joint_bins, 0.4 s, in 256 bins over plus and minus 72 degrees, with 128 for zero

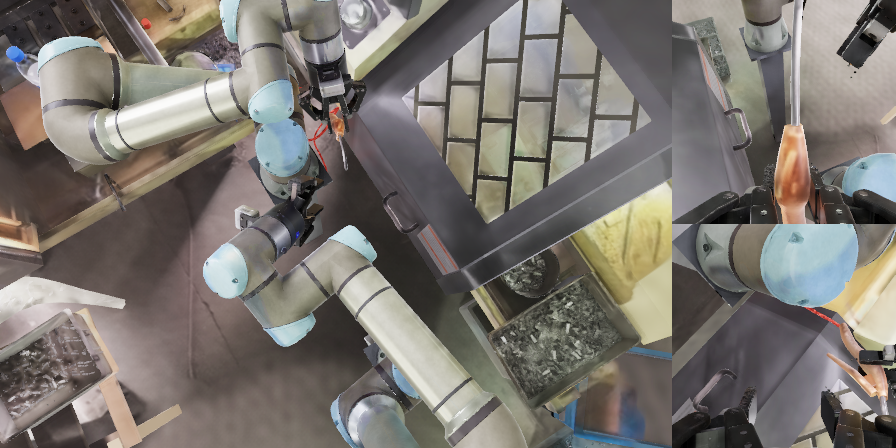R joints 187 -106 122 -120 -135 137, 1 126 653, 68 26 -69, 43 61 66, 55. L joints 68 -148 129 -75 -121 -92, 113 230 651, -14 -50 -85, -94 34 -4, 28. Camera -91 -95 1730, 9 14 -99, 85 -53 0

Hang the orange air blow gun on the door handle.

108 117 113 157 132 120 160 108 129 146 84 119 69 0
